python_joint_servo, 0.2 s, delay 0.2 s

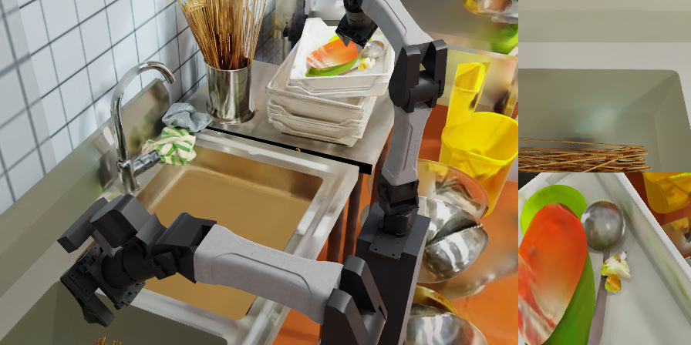R joints -44 89 105 -69 27 52, 223 -588 557, 7 -70 -71, -95 17 -26, 32. L joints 1 71 73 -41 0 0, 338 311 497, 76 1 -65, 2 -100 0, 72. Camera -166 816 1287, 33 -71 -62, -91 -42 0
right.servo_j([-0.772, 1.550, 1.833, -1.201, 0.475, 0.915])
right.gripper.move(0.032)
left.servo_j([0.019, 1.247, 1.266, -0.721, 0.003, -0.002])
left.gripper.move(0.072)

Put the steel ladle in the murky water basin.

right.servo_j([-0.765, 1.943, 2.104, -1.311, 0.678, 0.975])
right.gripper.move(0.029)
left.gripper.move(0.073)
